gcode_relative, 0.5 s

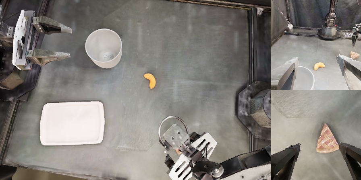R -175 -158 79, 18 25 -95, 79 -62 -1, 64. L 47 186 251, 14 -99 -6, -99 -14 7, 65. Camera -162 -25 698, 24 4 -97, 15 -99 0

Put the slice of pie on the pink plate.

T1 G91 G1 X-3.7 Y-10.3 Z0.1 A-0.2 B-1.3 C-0.9 S64.2
